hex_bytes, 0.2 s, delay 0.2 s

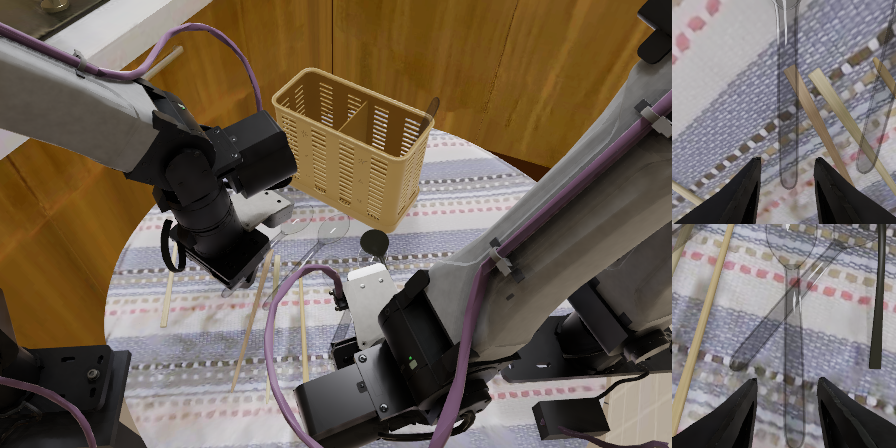R 37 534 208, -18 86 47, 94 1 34, 40. L -127 528 314, 6 100 7, 79 0 -61, 34. Camera 553, 0 80 59, 100 0 0

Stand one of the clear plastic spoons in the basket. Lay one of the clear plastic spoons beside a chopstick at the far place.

8067FA7F381B80E8038C97FF8008098008008009E2
